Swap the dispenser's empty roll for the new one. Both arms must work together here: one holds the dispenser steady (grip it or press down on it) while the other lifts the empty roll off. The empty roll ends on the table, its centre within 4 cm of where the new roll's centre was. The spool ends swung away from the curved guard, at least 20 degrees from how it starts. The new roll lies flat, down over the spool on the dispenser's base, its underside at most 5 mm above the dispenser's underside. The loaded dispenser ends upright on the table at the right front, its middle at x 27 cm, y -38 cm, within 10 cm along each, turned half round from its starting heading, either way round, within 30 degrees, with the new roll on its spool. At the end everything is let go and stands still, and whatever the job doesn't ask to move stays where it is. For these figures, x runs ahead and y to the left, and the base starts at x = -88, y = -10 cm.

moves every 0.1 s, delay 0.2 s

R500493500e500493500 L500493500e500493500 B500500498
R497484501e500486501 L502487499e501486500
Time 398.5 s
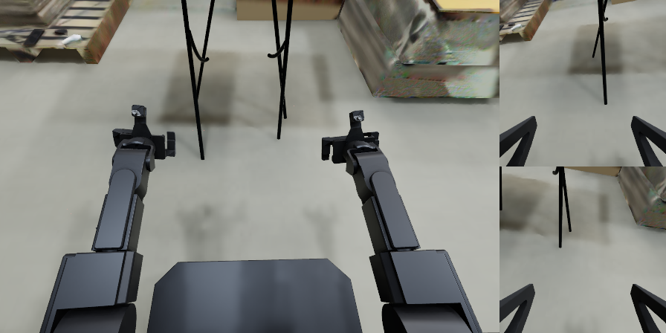C561 R570633349505554584599486504100e580606232 L431629350486551585598517507099e431606232

R497477501e500479501 L502480499e501479500
R498471501e500473501 L502475500e501474500
R499467501e500469501 L502470500e501469500
R499463501e500465501 L502467499e501466500
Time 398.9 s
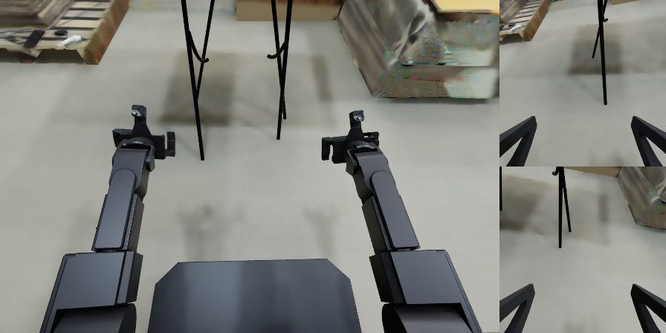C561 R570633349505554584599486504100e580607232 L431629350486551585598517507099e431607232

R499460501e500462501 L502463499e501462499
R499456502e500458500 L502459501e501458500
R500455502e500454500 L501458501e501454500
R500455502e499450500 L501458501e502450499
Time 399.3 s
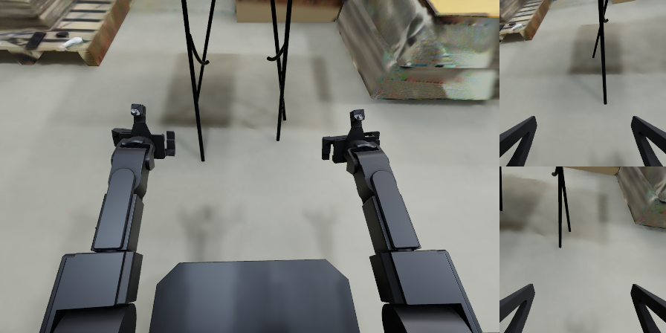C561 R570631349505556583599486503100e580607232 L431627350485553584598516507099e431606232

R499455503e498446500 L503457501e503447499
R498455503e497442500 L504457502e504443499
R498456502e496439500 L504457502e505439499
R498455503e495435499 L503457502e506435499
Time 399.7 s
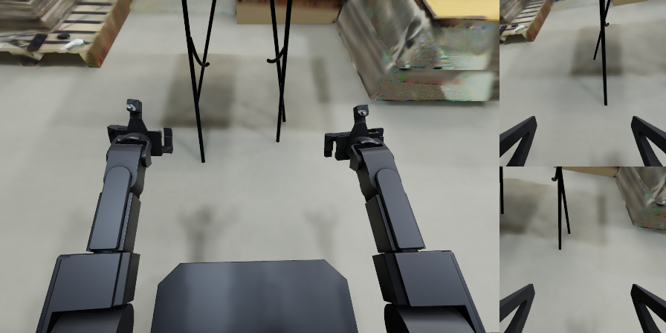C561 R570628348505556583599486503100e581606232 L430624349485553584598516508099e430606232

R498461503e493439499 L503463503e507439499
R498468503e492442499 L503469503e509442499
R499466503e491438499 L504468503e510439499
R499469502e492441499 L503471502e510442499
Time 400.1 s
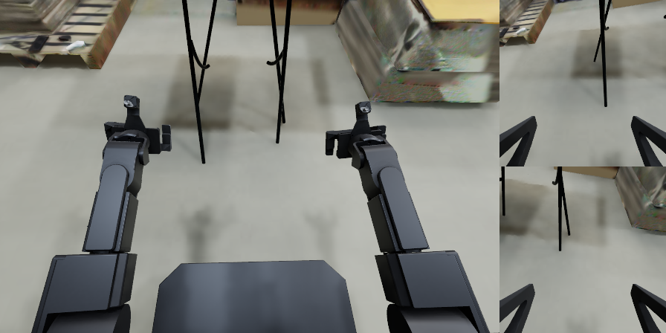C561 R570625348505555583599486503100e582606232 L430621349485552584598516508099e429606232

R499465503e492437499 L503467502e510437499
R499468502e492440499 L503470502e509440499
R499464503e491436499 L503466503e510436499
R499467503e492439499 L503469503e510440499
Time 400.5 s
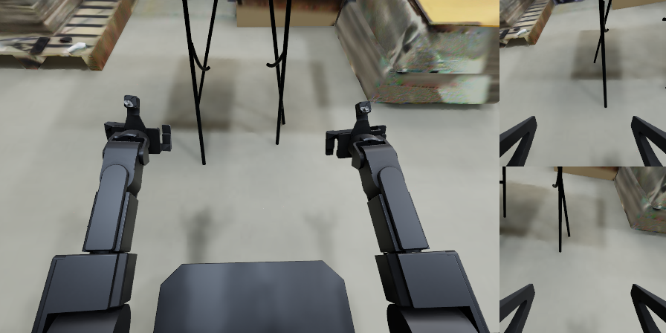C561 R570625348505556583599486503100e582606232 L430622349485553584598516507099e429606232

R499470503e492442499 L503472503e510443499
R499466503e492438499 L503468503e510439499
R499469502e492441499 L503471502e510441499
R499465503e491437499 L503467502e510437499
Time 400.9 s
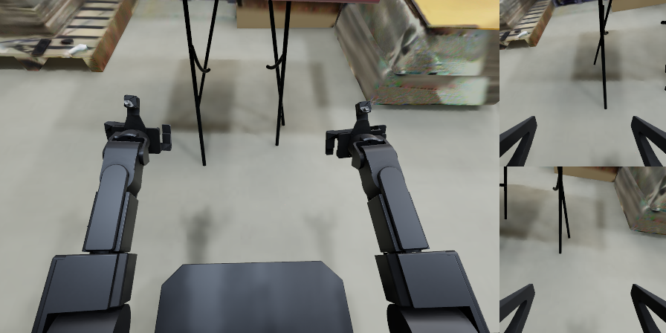C561 R570625348505555583599486503100e582606232 L430621349485552584598516507099e429606232

R499469502e492440499 L503470502e510441499
R499464503e492436499 L503466503e510437499
R499468502e491439499 L503469503e510439499
R499470503e491442499 L503471503e510443499
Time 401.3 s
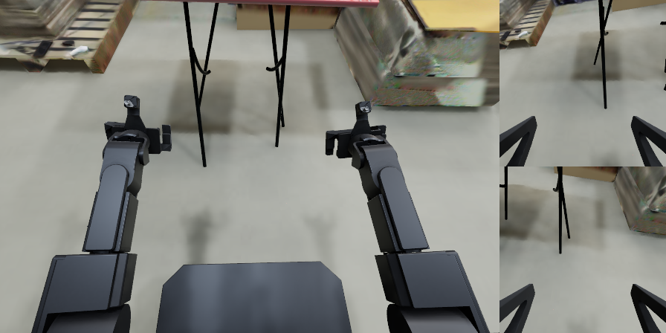C561 R570625348505556583599486503100e582606232 L430622349485553584598516507099e429606232

R499466503e492438499 L503468503e510438499
R499469502e492441499 L503471502e510441499
R499465503e491437499 L503467502e510437499
R499469502e491440499 L503470502e510441499
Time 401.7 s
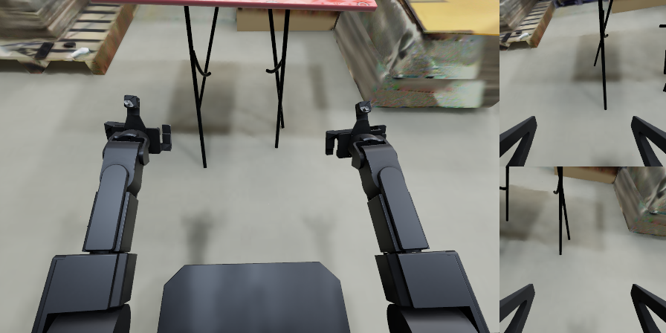C561 R570625348505555583599486503100e582606232 L430621349485552584598516507099e429606232

R499464503e491436499 L503466503e510437499
R499468503e491439499 L503469503e510440499
R499470503e491442499 L503471503e510442499
R499466503e491438499 L503468503e510438499
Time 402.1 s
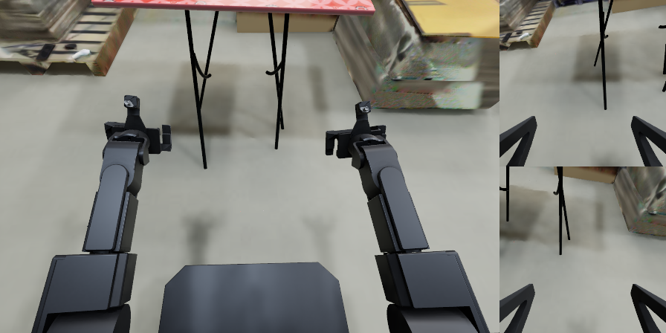C561 R570625348505556583599486503100e582606232 L430622349485553584598516507099e429606232

R499469502e492441499 L503471502e510441499
R499465503e491437499 L503467502e510438499
R499469502e491440499 L503470502e510440499
R499464503e491436499 L503466503e510437499
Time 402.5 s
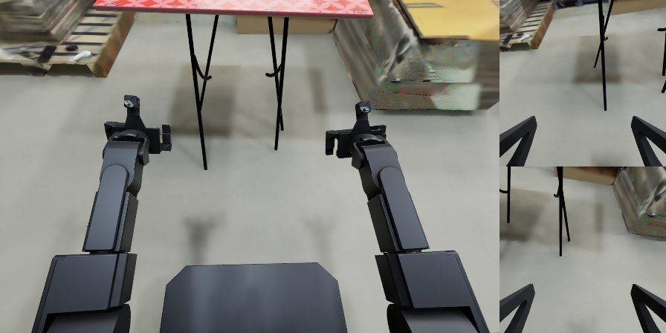C561 R570625348505555583599486503100e582606232 L430622349485552584598516507099e429606232

R499468503e491439499 L503469503e510440499
R499470503e491442499 L503472503e510443499
R499467503e491438499 L503468503e510439499
R499469502e492441499 L503471502e510441499
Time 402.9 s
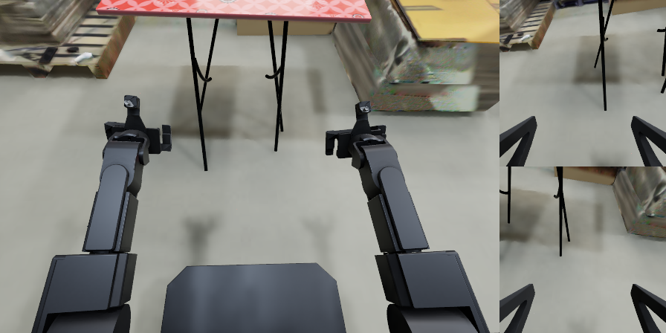C561 R570625348505555583599486503100e582606232 L430621349485552584598516507099e429606232

R499465503e491437499 L503467502e510438499
R499469502e491440499 L503470502e510441499
R499465503e491436499 L503466503e510437499
R500468502e491439499 L503469503e510439499
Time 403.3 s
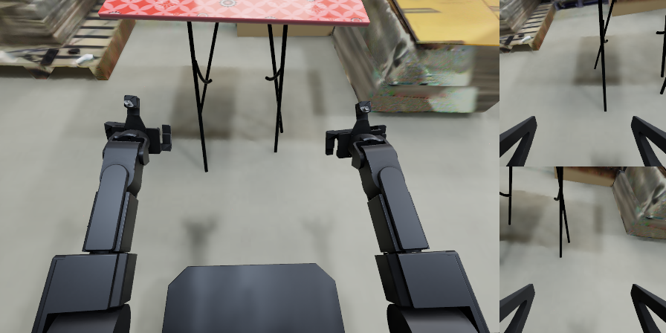C561 R570625348505555583599486503100e582606232 L430622349485553584598516507099e429606232

R499470503e491442499 L503471503e510442499
R500467503e492438499 L503468503e510438499
R499470502e491441499 L503471502e510441499
R499465503e491437499 L503467502e510438499
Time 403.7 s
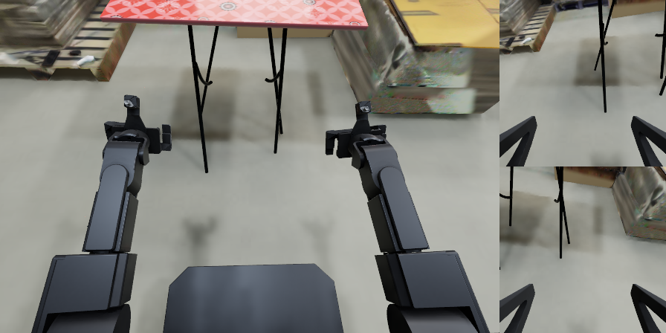C561 R570625348505555583599486503100e582606232 L430621349485552584598516507099e429606232

R500469502e492440499 L503471502e510440499
R499464503e491436499 L503466503e510437499
R499468503e491439499 L503469502e510440499
R499470503e491442499 L503472503e510443499
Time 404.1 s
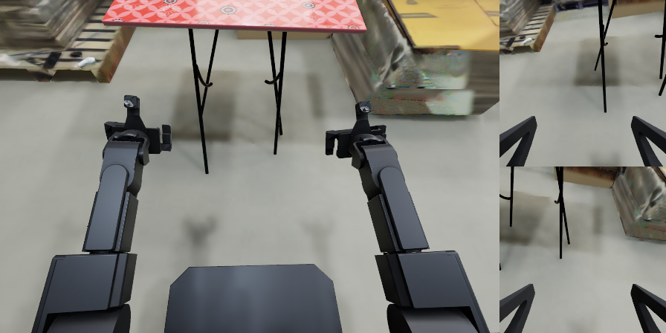C561 R570625348505556583599486503100e582606232 L430622349485553584598516507099e429606232

R499467503e492438499 L503468503e510438499
R499469502e492441499 L503471502e509441499
R499465503e491437499 L503467502e510438499
R499469502e492440499 L503470502e510441499
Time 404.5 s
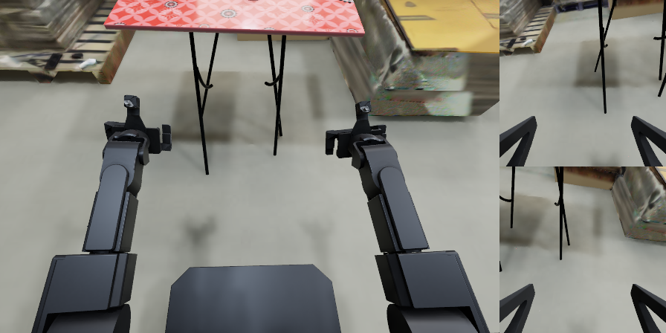C561 R570625348505555583599486503100e582606232 L430621349485552584598516507099e429606232

R499465503e491436499 L503466503e510437499
R499468503e492439499 L503469503e510439499
R499470503e491442499 L503472503e510443499
R499467503e491438499 L503468503e510439499
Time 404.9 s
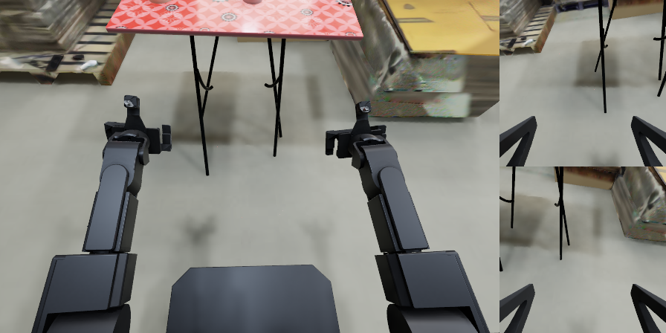C561 R570625348505556583599486503100e582606232 L430622349485553584598516507099e429606232

R499469502e492441499 L503471502e510442499
R499465503e491437499 L503467502e510437499
R499469502e491440499 L503470502e510440499
R499465503e492436499 L503466503e510437499
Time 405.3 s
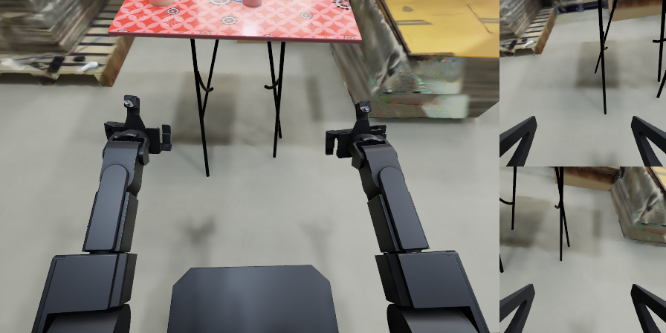C561 R570625348505555583599486503100e582606232 L430622349485552584598516507099e429606232

R499468503e491439499 L503469503e510439499
R499471503e491442499 L503472503e510443499
R499467503e492438499 L503468503e510439499
R499469502e492441499 L503471502e510442499
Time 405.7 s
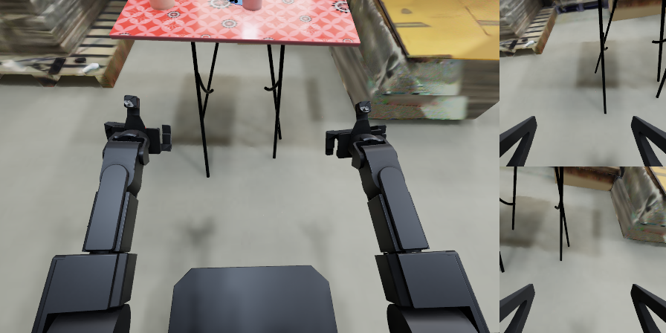C561 R570625348505555583599486503100e582606232 L430621349485552584598516507099e429606232

R499465503e491437499 L503467502e510438499
R499469502e491440499 L503470502e510441499
R499465503e491436499 L503466503e510437499
R500468502e491439499 L503469503e510440499
